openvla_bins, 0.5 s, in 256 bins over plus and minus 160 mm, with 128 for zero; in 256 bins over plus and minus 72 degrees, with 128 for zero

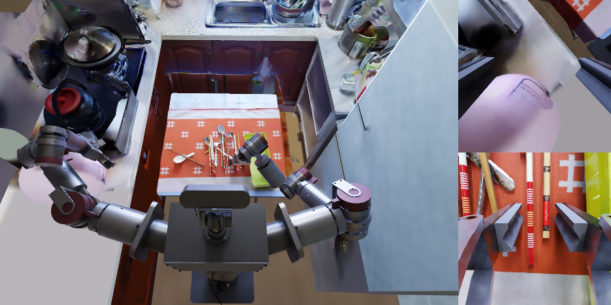R 53 59 1349, -3 15 99, 100 -5 3, 36. L -519 20 1068, -3 23 97, 72 68 -14, 82. Camera 1222, 1 -49 -87

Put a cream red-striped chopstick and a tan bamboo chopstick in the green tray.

128 127 128 128 128 128 0 128 128 128 128 128 128 254
